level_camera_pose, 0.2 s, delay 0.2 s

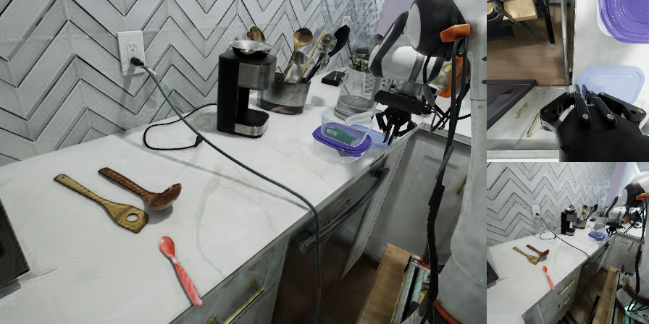R 533 454 931, 0 100 -1, -72 0 70, 12. Camera 471, 4 53 85, 100 -7 0
R633614483500600499428500570012

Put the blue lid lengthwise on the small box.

R633585482500600499428500570000
